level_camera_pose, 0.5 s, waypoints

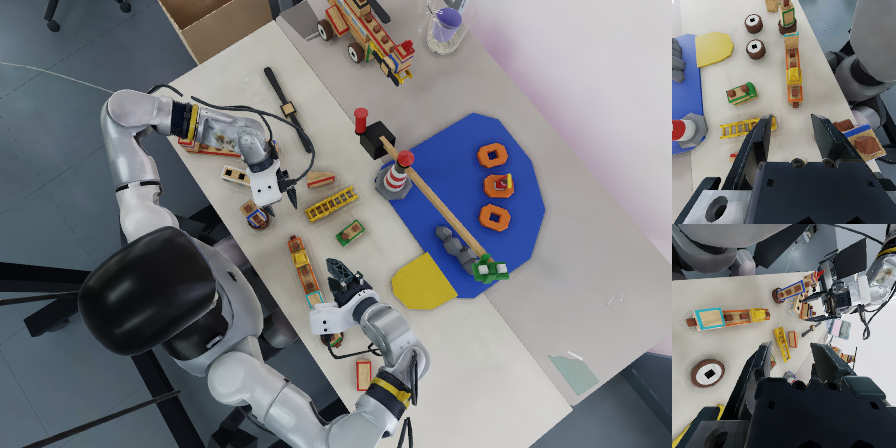R -11 716 44, -55 59 59, -7 -74 67, 43. L -112 776 176, 30 74 -61, -94 12 -31, 43. Camera 900, 0 98 19, 100 0 0
R497679261445559559493426567043 L472694294530574439406512469043

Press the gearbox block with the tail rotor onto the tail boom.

R497679261445559559493426567044 L477705280524571434406499466045
